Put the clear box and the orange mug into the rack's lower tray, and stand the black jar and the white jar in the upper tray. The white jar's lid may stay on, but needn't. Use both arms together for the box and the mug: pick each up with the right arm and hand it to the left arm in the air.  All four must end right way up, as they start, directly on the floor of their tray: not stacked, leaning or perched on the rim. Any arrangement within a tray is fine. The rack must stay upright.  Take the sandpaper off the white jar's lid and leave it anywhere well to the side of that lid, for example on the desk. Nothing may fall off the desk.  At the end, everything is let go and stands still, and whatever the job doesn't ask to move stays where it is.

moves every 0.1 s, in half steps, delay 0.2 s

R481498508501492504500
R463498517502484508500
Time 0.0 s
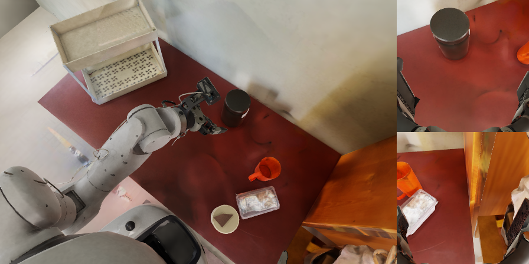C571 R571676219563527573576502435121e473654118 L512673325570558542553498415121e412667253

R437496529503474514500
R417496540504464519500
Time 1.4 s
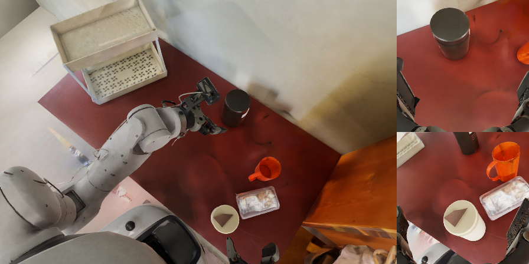C571 R532673237504529596594533487121e485653112 L512673325570558542553498415121e412667253

R501508504493492495492 L501520506503500495500
R502514510488486491492 L501542512506498490500
R506516519479476482480 L496586519509496486500
R506522525473466480484 L498608525514496480500
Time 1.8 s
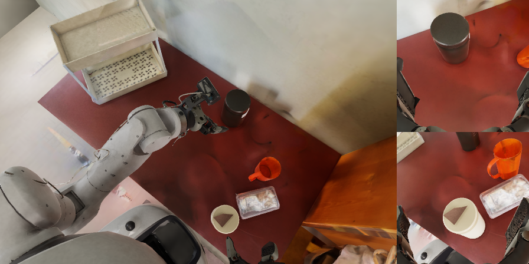C571 R532675238501532595594531489117e487654112 L513674326572554544553498415121e411667252

R509520529470462476477 L494626526512494481500
R511522528469462472484 L494624526512494481500
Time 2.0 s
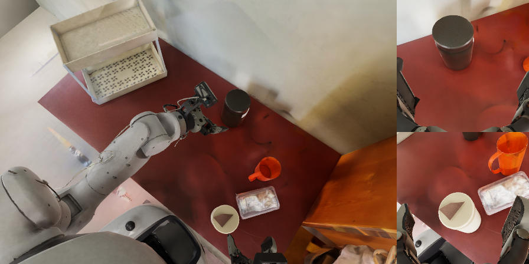C571 R532678239493541591597525496105e496657114 L514681329575545547554499416121e408667249

R504520526469464472480 L496598519509496486500
R500520525469464474488 L498576511506498490500
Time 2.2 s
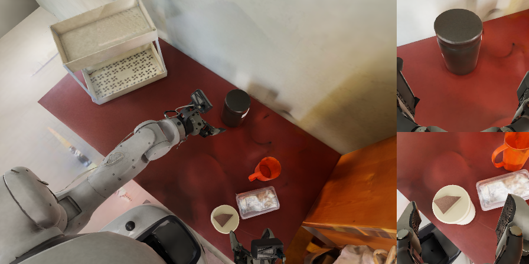C571 R532681242485553584598517507091e508660118 L514692333578536551555499417121e406666247

R490520521469462474487 L504532507505500493500
R490520519469464474492 L502514500
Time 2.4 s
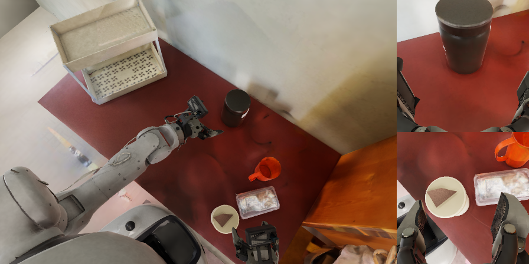C571 R532684243480564574598510518079e518662125 L513702335579530554556499417121e407666247

R481520515468464475493e591484576 L504498499
R474518514468464475500e588478580
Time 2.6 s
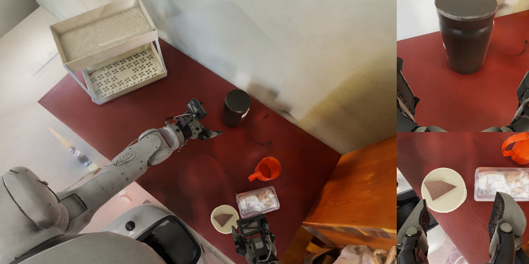C571 R531687244477574563595504530071e527662132 L513705335579529554557499418121e407666247

R473520506467464473500
R467520508468466475500
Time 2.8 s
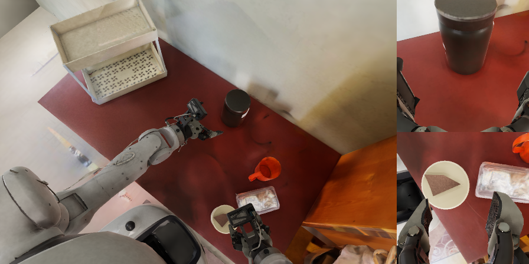C571 R528689245476583550591501542067e535661140 L513705335579529554557499418121e407666248

R466520506468466475500e621398599
R480522501467464471500e606384615
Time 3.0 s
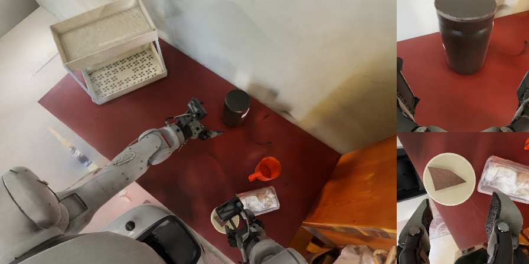C571 R524692245478591536585499552067e545656148 L513705335579529554556499417121e407666248

R497532503478476476500
R500542508491488486500
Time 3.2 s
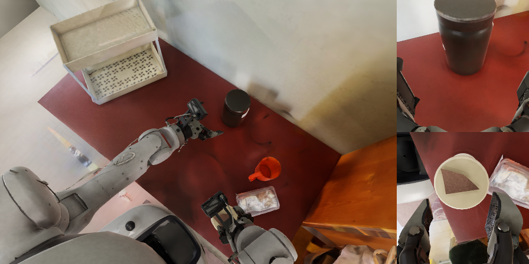C571 R520695245482596522578501562067e555648158 L513705335579529554556499417121e407666248

R495532503495496497500e504490518
R492512500e508488508
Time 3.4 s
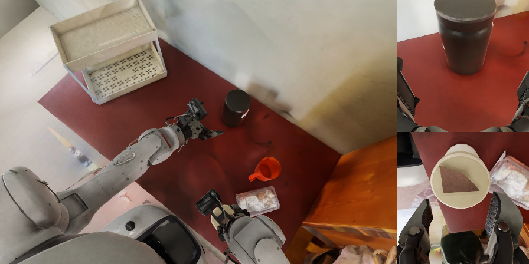C571 R520698246488598515574498568067e560642165 L513705335579529554556499417121e407666248

hold
hold
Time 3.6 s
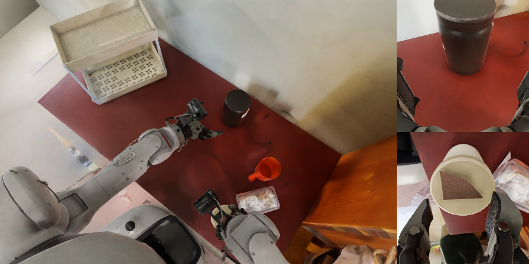C571 R519701245488598513573499568067e560641166 L513705335579529554556499417121e407666248

hold
hold
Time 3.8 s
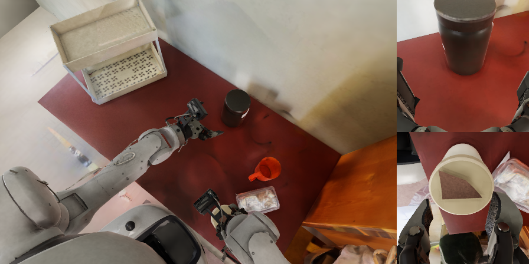C571 R519701246488598513573499568067e560640166 L513705335579529554556499417121e408667248

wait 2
R504514499 L519510512502500498500
R508528498498502500500 L538522524505500495500
R509532494e511484502 L560532540506500492500
R503528495e516474507 L575540551506500490500
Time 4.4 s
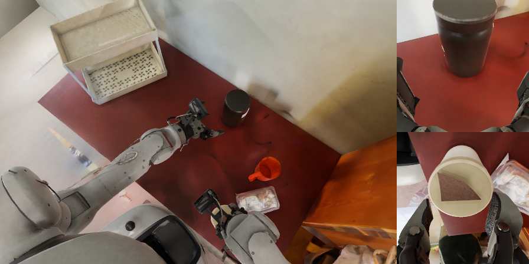C571 R520702246488598514573499568067e560640166 L516706336580527554556499417121e410667250

R508514498500500498473 L573532549503500493500
R506506499500500498473 L561524541
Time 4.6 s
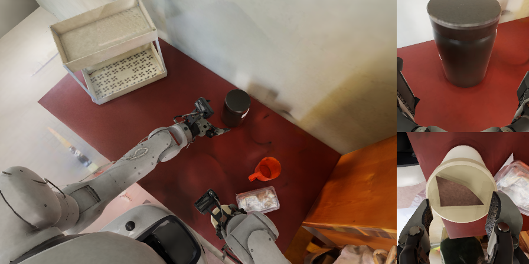C571 R520705246487598513573500568067e561639167 L522710341581523555556499417121e416668255

R501506496500500498483 L551516535
R503506495500502498489e514472509 L546514531
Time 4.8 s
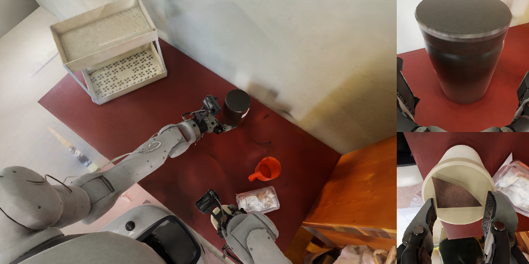C571 R520706246488598514573500568054e562638167 L529713345581521555556499417121e424667261

R503506495498502500490e517464512 L527506518502500500460
R505506495498498498490 L508498508502500500460
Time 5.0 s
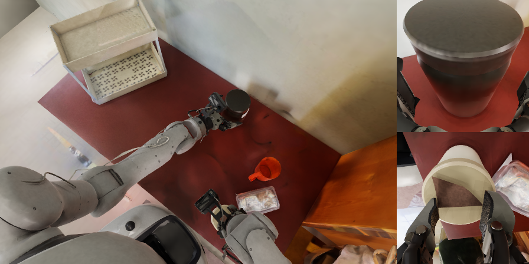C571 R520706246488598514574499568051e563637167 L534715348581521555556499417121e430666265

R505506495 L498500502500500502460
R503506495 L498502500498500502460
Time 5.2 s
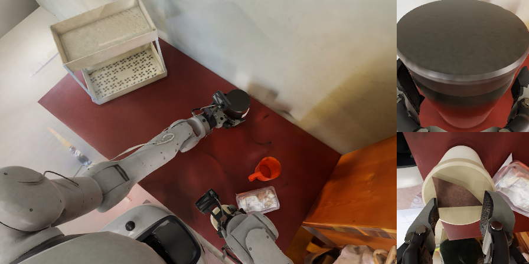C571 R520706246488598514574500567051e564634168 L536715350581520555556499417109e433665267

R503506495 L496502501500500500460
R503506495 L496502501500500500460
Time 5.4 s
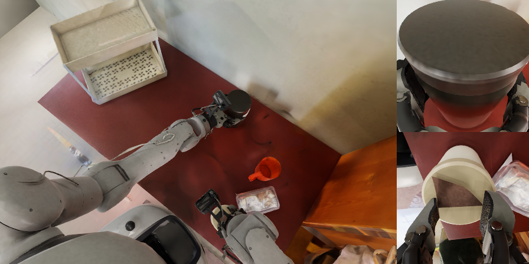C571 R520706246488598514574500568051e564633169 L537715350581521555556499417096e433665267

R503506495
R503506495
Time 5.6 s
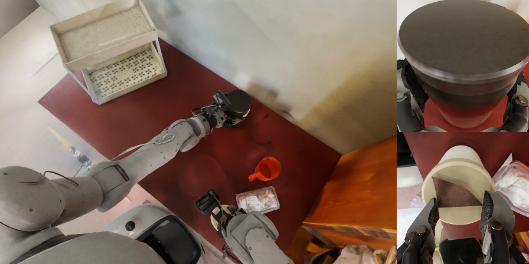C571 R520706246488598514574500568051e564633169 L537715350581520555556499417096e433665267

R503506495
R503506495
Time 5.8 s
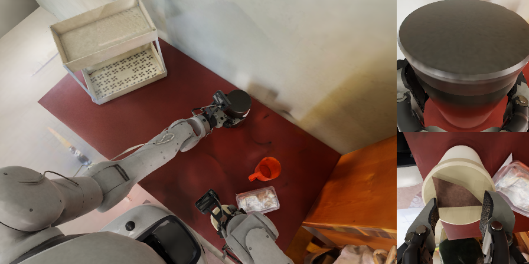C571 R520706246488598514574500568051e564633169 L537715350581521554556499417096e433665267

R503494495 L498474500
R503482495 L496446501
R542476451501526504490 L484398512502494498490
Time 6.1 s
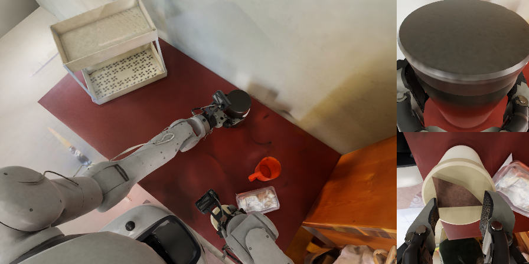C571 R520706246488598514574500568051e564633169 L536715350581522554556499417096e432665267

R584474411505552511490e523458357 L472368521503490495490
R605494386503560512490e510454327 L447360530505482495490
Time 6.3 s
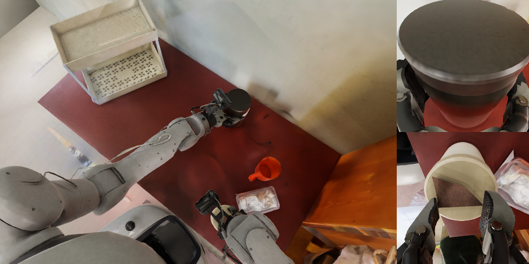C571 R521704244488598514576500565051e565631165 L535710349580524554556499417096e429666265

R604508388502558510490 L430372535503478495490
R584532401503558512490 L421376539503476495490
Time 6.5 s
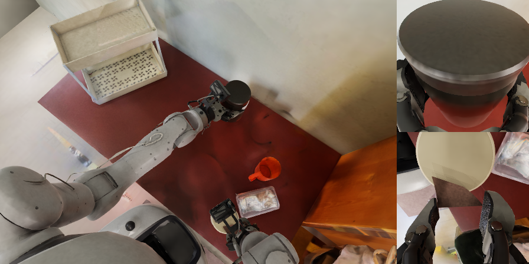C571 R527702237486598517584503554051e567629156 L533700351579523557558499419096e426667262

R571552414501558512490 L421378539503476495490
R544586441501556512490 L421378539503476495490
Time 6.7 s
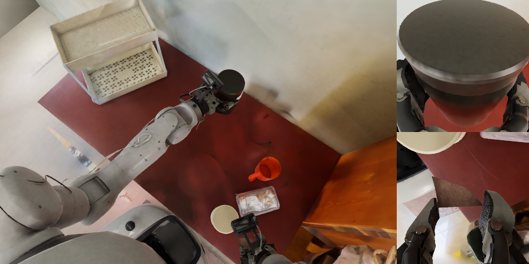C571 R537702227486597521593505536051e566625139 L525688355574523563565500424096e422668259

R528614463501558512490 L418378537503474497490
R504624474499550513490 L415382542503474497490
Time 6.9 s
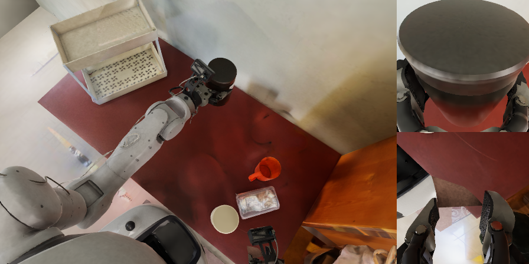C571 R544707219486596526598510516051e563622129 L517677359569523569571500430096e419668257

R494622485499542513490 L412384545503474497490
R488588494500524508490e480552511 L406394554503474497490
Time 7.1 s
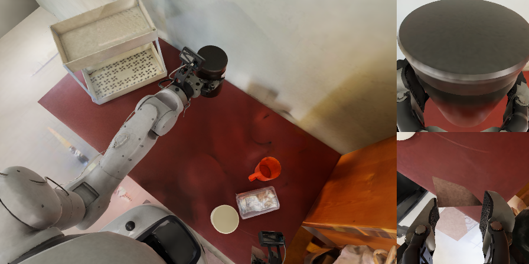C571 R548720216490594531599514491051e561625126 L506664363560523576579500438096e418668256

R490560492497508503490e483540506 L403394559505472497490
R492526500 L396408565505472497490
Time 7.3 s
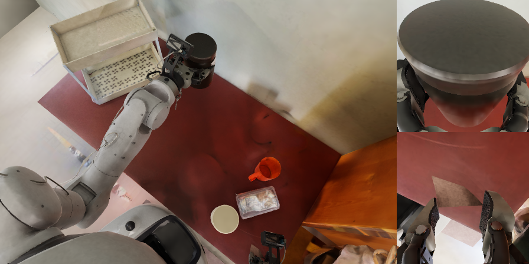C571 R548731215491594533596517478051e559629127 L497655368553524582584500446096e418668258

R494510501 L392416568505472497490
L385430573503470497490
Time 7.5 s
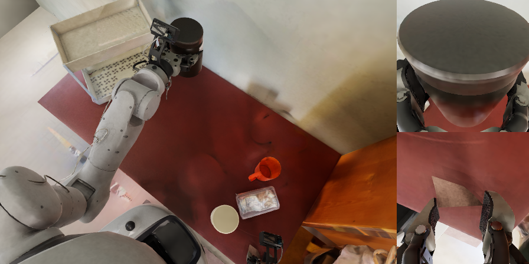C571 R548735214491594532595517476051e558633128 L489649372547524585588500452096e418667260

L386438575505470497490
L382452578504470499490
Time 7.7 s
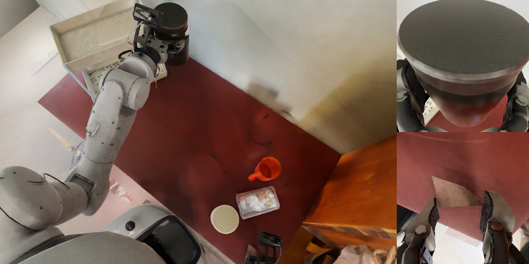C571 R547737214491594532595518476051e558633128 L476640381536523590593500463096e418666265

L383462580502470500490
L381462583504470499490
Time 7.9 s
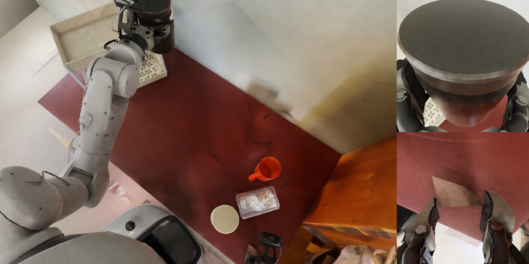C571 R547737214491594532595518476051e558633128 L464636388526522594596500473096e418665270

L381464581504470499490
L396504575503474497490
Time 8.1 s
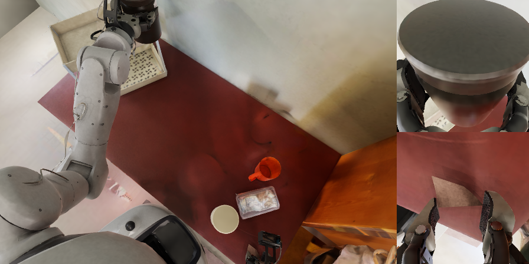C571 R547737214491594532595518476051e558633128 L452633396516522596599500483096e417663275

L411542570503478497490
L451590544498488500490
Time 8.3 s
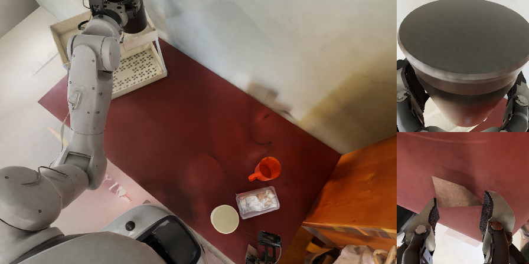C571 R547737214491594532595518476051e558634128 L441631404507521597600500493096e417662279

L483602522
L499586506
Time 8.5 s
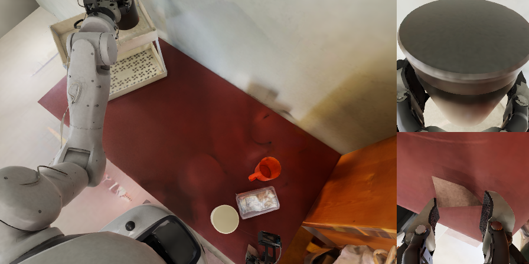C571 R547737214491594532595518476051e558634128 L434636409501521598600500499096e417661280

L500560500
L502518502
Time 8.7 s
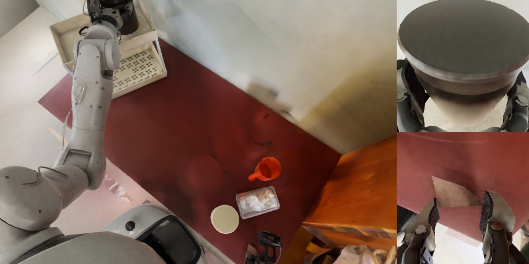C571 R547737215491594532595518476051e558634128 L432648412499521598600501501096e417662278

L502506500
L502500500
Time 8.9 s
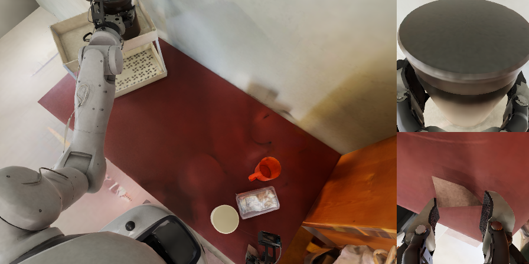C571 R547737215491594532595518476051e558634128 L432652412499521598600501500096e417663276

hold
R500498500500500500525 L502500500502500498526
